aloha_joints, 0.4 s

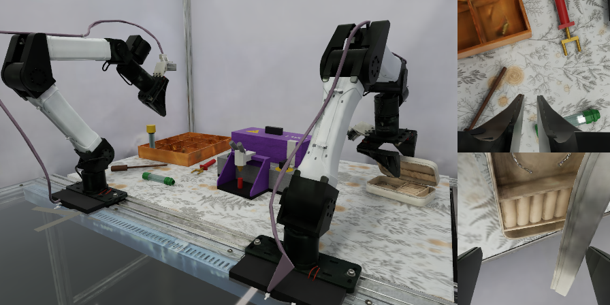R joints -9 120 101 -57 3 -85, 449 -418 99, 25 -9 -96, 93 -24 26, 91. L joints 2 55 56 -44 15 11, 265 288 219, 73 -20 -65, -26 -97 0, 13. Camera -482 -471 350, 81 53 -26, 55 -84 -1
[0.037, 0.957, 0.976, -0.766, 0.260, 0.200, 0.14, -0.153, 2.092, 1.757, -0.995, 0.056, -1.475, 0.98]

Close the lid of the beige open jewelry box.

[0.037, 0.957, 0.976, -0.766, 0.260, 0.200, 0.15, -0.142, 2.025, 1.556, -0.916, 0.033, -1.468, 0.99]
